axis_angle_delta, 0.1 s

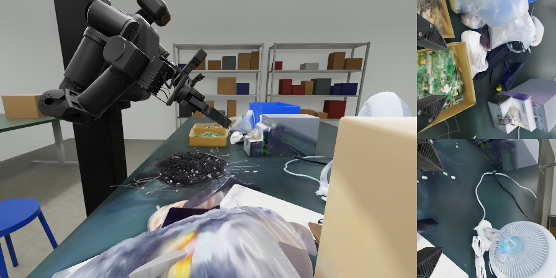R 380 -328 214, 79 22 -57, 27 -96 1, 108. L 283 317 188, 67 -18 -72, -24 -97 2, 73. Camera 352 -943 323, -5 97 -24, 100 5 0

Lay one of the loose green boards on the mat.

left position: 2.5 -1.1 -0.8; rotation: 0.21 0.94 0.28 6.5; gripper: 3.2
